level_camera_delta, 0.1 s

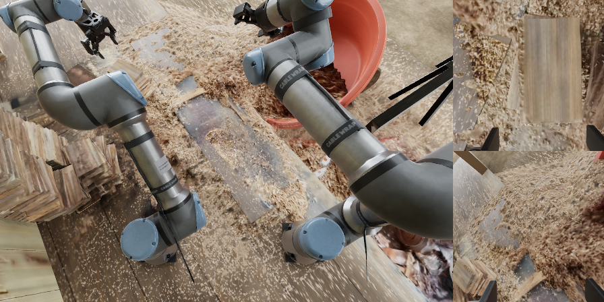R 59 526 674, -41 72 56, 86 51 -2, 88. L -527 745 820, 15 99 -2, -53 7 -85, 88. Camera 949, -2 91 41, 100 2 0

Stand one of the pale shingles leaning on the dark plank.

R398536554499498520500 L500500500500500500500
